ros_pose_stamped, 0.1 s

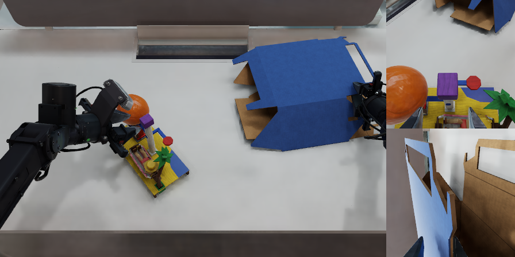R 619 -426 88, 90 17 -40, -40 -8 -92, 27. L 430 155 203, 50 -63 -59, -78 -62 0, 41. Camera -3 10 867, 53 1 -85, 1 -100 -1
right_pose: {position: {x: 0.6187, y: -0.4256, z: 0.0881}, orientation: {x: -0.645, y: 0.534, z: -0.349, w: 0.420}}
right_gripper: {position: 0.0274}
left_pose: {position: {x: 0.4296, y: 0.1550, z: 0.2028}, orientation: {x: 0.803, y: -0.389, z: 0.407, w: 0.196}}
left_gripper: {position: 0.0413}

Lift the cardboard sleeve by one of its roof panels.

right_pose: {position: {x: 0.6209, y: -0.4263, z: 0.0879}, orientation: {x: -0.660, y: 0.516, z: -0.362, w: 0.409}}
right_gripper: {position: 0.0197}
left_pose: {position: {x: 0.4295, y: 0.1548, z: 0.2029}, orientation: {x: 0.803, y: -0.389, z: 0.407, w: 0.196}}
left_gripper: {position: 0.0416}
